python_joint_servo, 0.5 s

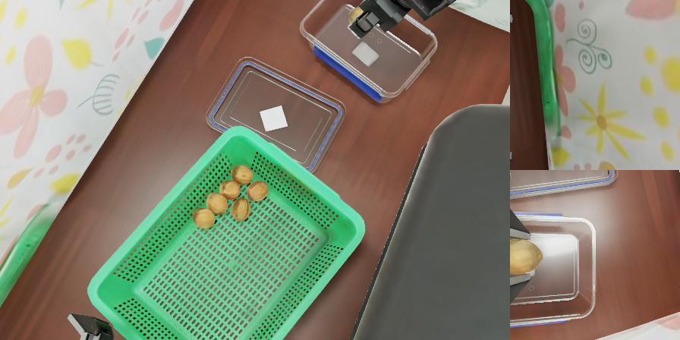R joints -97 -118 128 -137 -111 36 -46, 200 -397 119, 25 -6 -97, -25 -97 -1, 34. L joints 21 12 11 -159 25 78 5, 362 228 222, 81 -12 -57, -14 -99 0, 107. Camera 176 39 840, 10 -19 -98, -89 -45 0
right.servo_j([-1.693, -2.057, 2.235, -2.387, -1.941, 0.622, -0.803])
right.gripper.move(0.034)
left.servo_j([0.371, 0.214, 0.191, -2.783, 0.431, 1.368, 0.088])
left.gripper.move(0.107)

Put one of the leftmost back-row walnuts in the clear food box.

right.servo_j([-1.684, -2.042, 2.253, -2.343, -1.901, 0.609, -0.763])
right.gripper.move(0.011)
